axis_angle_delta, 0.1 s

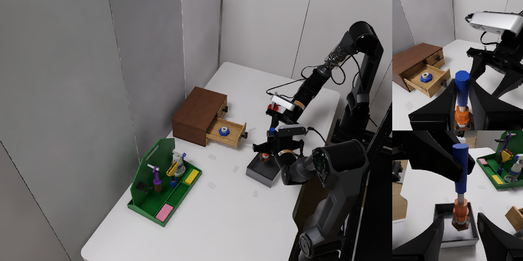R 228 -50 144, 23 87 -44, 97 -23 4, 46. L 237 -4 198, 54 -81 -23, -83 -55 -1, 16. Camera 95 842 1046, 32 -63 -71, -89 -45 0

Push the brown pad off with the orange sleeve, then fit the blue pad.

right position: 0.7 2.1 -1.1; rotation: -0.24 -0.86 -0.44 0.4; gripper: 4.6
left gripper: 0.0
